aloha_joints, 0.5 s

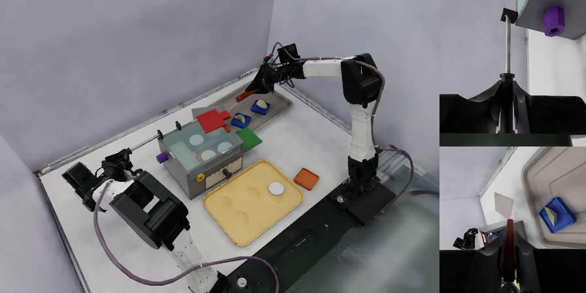R joints -7 116 85 -8 -38 50, 520 -250 162, 69 54 -49, -25 -47 -85, 12. L joints 17 115 74 -2 78 115, 496 299 177, 45 -88 -14, -31 -1 -95, 18. Camera -154 415 903, 52 -39 -76, -61 -80 0
[0.301, 2.005, 1.300, -0.034, 1.365, 2.010, 0.20, -0.124, 2.017, 1.475, -0.147, -0.671, 0.879, 0.14]

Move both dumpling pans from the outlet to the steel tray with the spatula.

[0.301, 2.005, 1.300, -0.034, 1.365, 2.010, 0.00, 0.022, 2.149, 1.570, 0.024, -0.592, 0.996, 0.00]
